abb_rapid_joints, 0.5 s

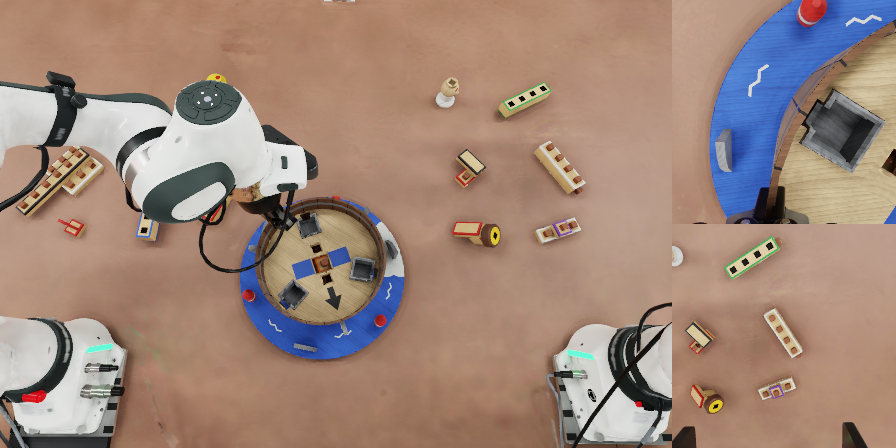R joints -2 -2 0 -88 3 77 0, 495 -527 495, -15 3 -99, -3 -100 -3, 88. L joints -23 1 -34 -143 -7 145 -12, 248 124 135, -6 -7 -100, -63 -77 9, 6. Camera 0 1 849, 32 1 -95, 1 -100 0
T_ROB_R: MoveAbsJ [-1.6,-1.7,-0.3,-87.6,2.7,76.9,0.4], vmax, fine, tool0;
T_ROB_R: g_MoveTo 88.2;
T_ROB_L: MoveAbsJ [-23.1,0.9,-34.4,-143.2,-6.8,144.9,-12.3], vmax, fine, tool0;
T_ROB_L: g_MoveTo 5.8;

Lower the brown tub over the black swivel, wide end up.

T_ROB_L: MoveAbsJ [-23.3,2.3,-34.3,-143.8,-5.1,146.4,-13.7], vmax, fine, tool0;
T_ROB_L: g_MoveTo 0.1;
